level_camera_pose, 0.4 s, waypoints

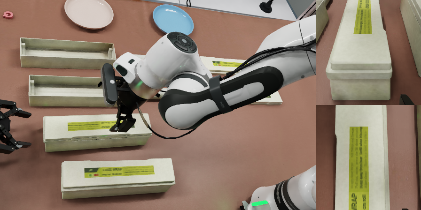R 105 764 436, -28 96 -6, -22 0 98, 88. L -111 830 388, 85 50 18, 21 0 -98, 89. Camera 892, 27 80 53, 95 -32 0
R526691359472596494478500598088 L472708347585550518521500402089

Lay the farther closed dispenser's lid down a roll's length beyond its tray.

R524697359472596494480500598089 L476710348585550518521500402089
